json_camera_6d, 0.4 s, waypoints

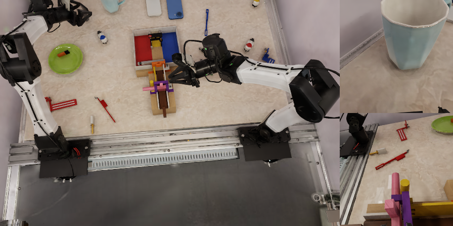R 9 -125 823, -92 26 29, -11 -89 44, 18. L -380 -457 1000, 59 -48 66, 74 64 -20, 73. Camera 912, 0 -28 -96
{"right": {"position": [0.009, -0.125, 0.823], "rotation": [-0.371, -0.376, -0.849, -0.109, -0.890, 0.443], "gripper": 0.018}, "left": {"position": [-0.380, -0.457, 1.000], "rotation": [0.323, -0.605, -0.728, 0.743, 0.638, -0.201], "gripper": 0.073}}

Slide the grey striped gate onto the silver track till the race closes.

{"right": {"position": [0.009, -0.125, 0.823], "rotation": [-0.371, -0.376, -0.849, -0.110, -0.890, 0.442], "gripper": 0.017}, "left": {"position": [-0.380, -0.461, 0.999], "rotation": [0.326, -0.598, -0.733, 0.752, 0.634, -0.183], "gripper": 0.074}}
